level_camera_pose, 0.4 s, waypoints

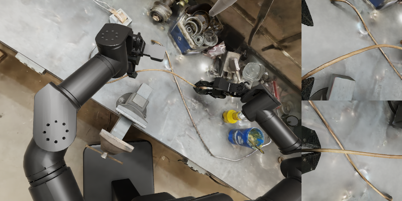R 516 835 197, -40 89 23, 23 -14 96, 7. L 193 773 268, 42 91 0, -24 11 -97, 95. Camera 905, 30 94 13, 95 -30 0
R629709299460589523523486596007 L548693317542591500476511403095

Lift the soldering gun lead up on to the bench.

R639713294474594521525485596000 L551705320539592501475511404094
